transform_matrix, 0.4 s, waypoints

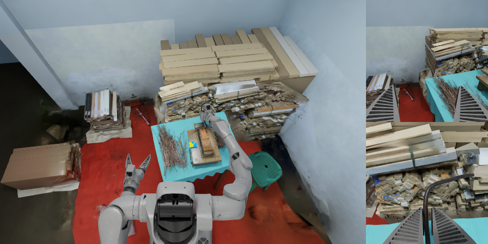R 802 -176 110, 75 17 -64, 21 -98 0, 16. L 348 248 254, 94 -2 -33, -3 -100 -1, 119. Camera -130 -29 1353, 55 1 -83, 1 -100 0
right matrix: 0.624 0.211 0.752 0.802 0.131 -0.977 0.165 -0.176 0.770 -0.004 -0.638 0.110; gripper: 0.016
left matrix: 0.333 -0.028 0.942 0.348 -0.019 -1.000 -0.023 0.248 0.943 -0.010 -0.334 0.254; gripper: 0.119

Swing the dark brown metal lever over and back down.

right matrix: 0.729 0.215 0.650 0.789 0.163 -0.977 0.140 -0.176 0.665 0.004 -0.747 0.068; gripper: 0.012
